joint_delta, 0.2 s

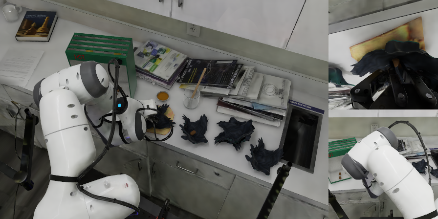R joints 49 60 -26 -124 6 205 42, 581 164 30, 54 -9 -84, 17 99 0, 16. Camera -135 -285 1227, 52 28 -80, 47 -88 0

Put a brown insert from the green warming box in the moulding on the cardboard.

R498496504500501487501484
